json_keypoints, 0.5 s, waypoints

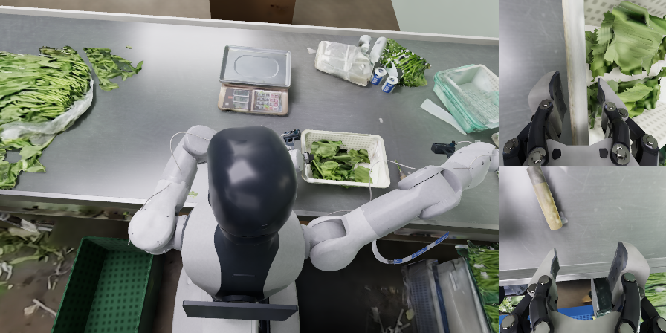R 301 -736 128, 17 -11 -98, -3 -99 10, 63. L 415 -247 59, 52 -45 -73, -2 -86 52, 39. Camera -193 -9 1117, 46 0 -89, 5 -100 2
{"right": {"points": [280.6, -722.7, 245.1, 302.7, -694.4, 123.3, 300.0, -777.0, 131.9]}, "left": {"points": [353.5, -192.6, 146.0, 414.7, -272.1, 73.7, 416.0, -221.5, 43.3]}}

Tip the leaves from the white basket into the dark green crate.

{"right": {"points": [280.5, -723.0, 245.0, 302.5, -694.5, 123.1, 299.9, -777.4, 131.8]}, "left": {"points": [353.6, -192.3, 145.0, 415.4, -254.8, 62.6, 415.8, -237.7, 52.4]}}
